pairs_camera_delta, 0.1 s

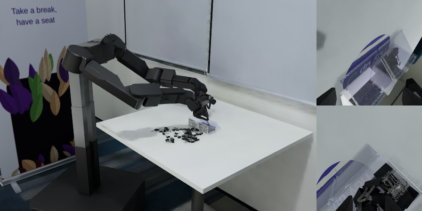R 275 67 1906, 63 63 46, -6 62 -78, 28. L 293 30 2087, 13 81 -57, 50 -56 -67, 60. Camera 802, 0 -94 -34

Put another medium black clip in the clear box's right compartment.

R: position x=-27 y=-12 z=-6 rotation rx=-2.1 ry=-2.8 rz=-0.5 grip=+1 | L: position x=+0 y=+0 z=+0 rotation rx=+0.0 ry=+0.0 rz=+0.0 grip=+1
